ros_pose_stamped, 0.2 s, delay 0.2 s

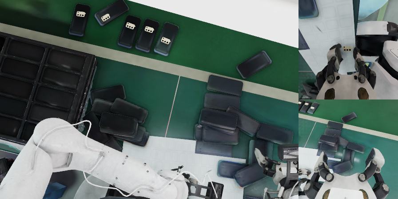R 354 -349 163, 78 22 -58, 27 -96 0, 120. L 167 -141 18, 0 -33 -95, -100 -2 0, 35. Camera 237 2 1148, 17 4 -99, 24 -97 0
right_pose: {position: {x: 0.3537, y: -0.3488, z: 0.1633}, orientation: {x: -0.881, y: -0.122, z: -0.453, w: 0.062}}
right_gripper: {position: 0.1202}
left_pose: {position: {x: 0.1665, y: -0.1410, z: 0.0182}, orientation: {x: 0.706, y: -0.689, z: 0.117, w: 0.116}}
left_gripper: {position: 0.0346}

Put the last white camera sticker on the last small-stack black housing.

left_pose: {position: {x: 0.1650, y: -0.1412, z: 0.0122}, orientation: {x: 0.706, y: -0.689, z: 0.116, w: 0.117}}
left_gripper: {position: 0.0320}
